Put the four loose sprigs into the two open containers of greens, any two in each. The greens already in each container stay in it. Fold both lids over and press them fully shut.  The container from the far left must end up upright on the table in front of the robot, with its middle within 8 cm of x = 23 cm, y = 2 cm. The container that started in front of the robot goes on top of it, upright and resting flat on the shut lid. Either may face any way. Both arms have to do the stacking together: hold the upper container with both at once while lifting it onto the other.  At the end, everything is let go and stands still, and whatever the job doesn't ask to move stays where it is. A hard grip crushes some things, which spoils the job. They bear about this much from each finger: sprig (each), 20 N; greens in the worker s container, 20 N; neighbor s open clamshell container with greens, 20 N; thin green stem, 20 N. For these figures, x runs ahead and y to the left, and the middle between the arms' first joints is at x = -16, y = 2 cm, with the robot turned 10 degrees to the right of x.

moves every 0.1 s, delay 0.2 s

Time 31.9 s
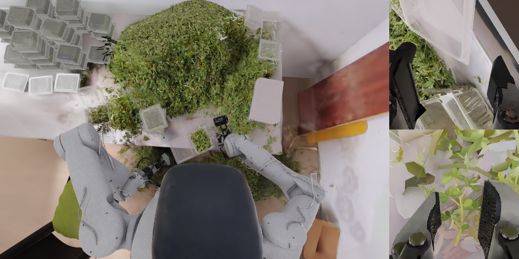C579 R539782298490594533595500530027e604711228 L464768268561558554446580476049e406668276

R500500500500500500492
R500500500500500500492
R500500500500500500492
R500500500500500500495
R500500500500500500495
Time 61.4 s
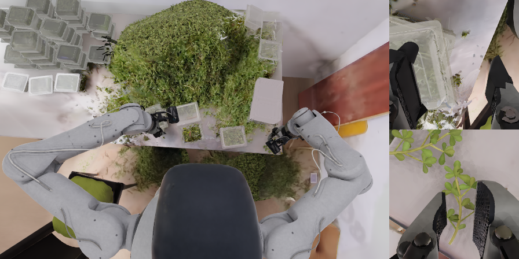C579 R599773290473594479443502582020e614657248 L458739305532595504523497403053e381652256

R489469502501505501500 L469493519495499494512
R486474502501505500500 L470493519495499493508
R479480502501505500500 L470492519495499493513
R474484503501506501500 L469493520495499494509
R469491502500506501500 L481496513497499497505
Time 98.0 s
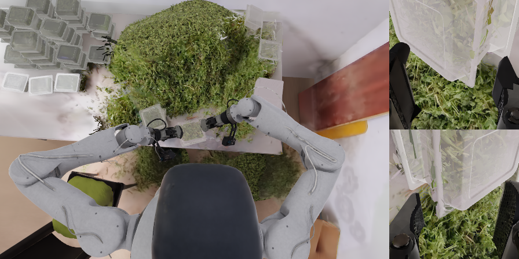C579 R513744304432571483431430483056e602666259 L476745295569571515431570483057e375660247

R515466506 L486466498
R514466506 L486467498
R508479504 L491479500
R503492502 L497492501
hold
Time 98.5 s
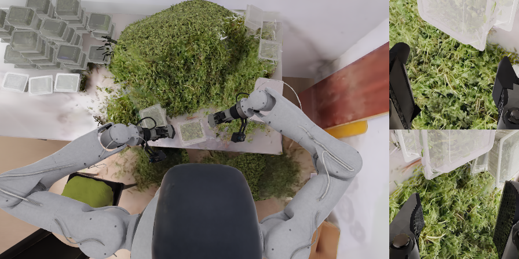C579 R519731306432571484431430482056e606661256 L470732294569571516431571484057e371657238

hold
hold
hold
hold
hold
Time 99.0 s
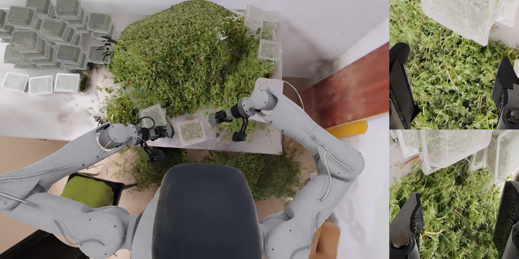C579 R519731306432571484431430482056e607661255 L470732294569571516431571484057e370656237

hold
hold
hold
hold
hold
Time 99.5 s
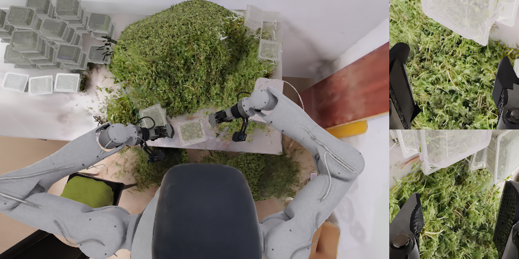C579 R519731306432571484431430482056e607661255 L470732294569571516431570484057e370656237

hold
hold
hold
hold
hold
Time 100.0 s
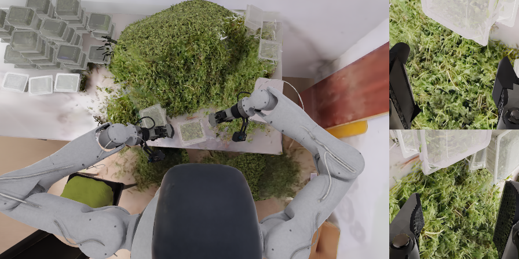C579 R519731306432571484431430482056e607661255 L470732294569571516431570484057e370656237

done
